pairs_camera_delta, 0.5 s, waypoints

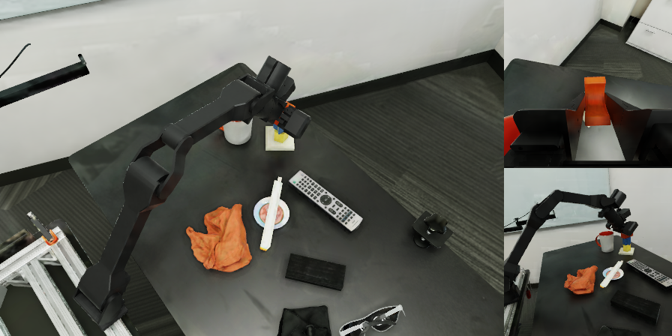R 80 -140 1073, 41 0 91, 77 54 -34, 26. Camera 936, 0 -54 -84

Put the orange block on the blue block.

position x=-1 y=+3 z=+4 rotation rx=+0.4 ry=+0.0 rz=-0.2 grip=+30
